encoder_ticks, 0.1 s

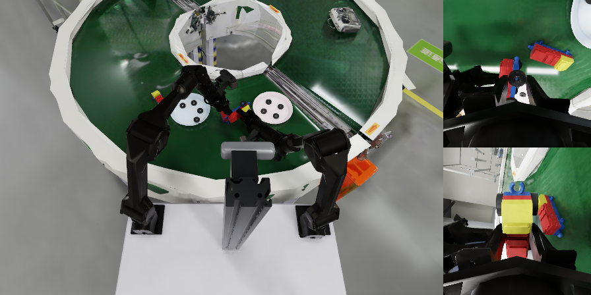R joints 24 112 -40 -23 -56 -93, 404 -36 105, 72 66 -20, 2 -31 -95, 31. L joints -27 118 -105 -22 67 34, 401 18 133, 13 -43 -89, 81 57 -16, 27. Camera -191 30 936, 47 0 -88, 3 -100 1
2322,3325,1595,1784,1408,994,31,1740,3394,849,1797,2810,2435,27

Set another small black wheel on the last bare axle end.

2322,3325,1595,1784,1408,994,15,1734,3391,866,1795,2792,2439,16
